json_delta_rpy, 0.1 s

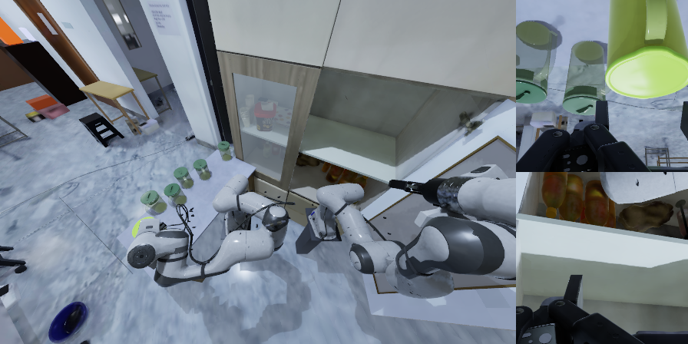R -143 -370 645, 64 -14 -76, 24 97 2, 89. L -222 665 343, 43 52 -74, -78 62 -2, 57. Camera -454 136 1104, 63 2 -78, 2 -100 -1

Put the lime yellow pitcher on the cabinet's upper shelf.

{"right": {"position": {"x": -1.3, "y": -0.5, "z": 0.9}, "rotation": {"roll": -0.1, "pitch": -0.1, "yaw": -0.1}}, "left": {"position": {"x": -1.4, "y": 0.3, "z": -0.9}, "rotation": {"roll": 0.2, "pitch": 0.0, "yaw": 0.1}}}
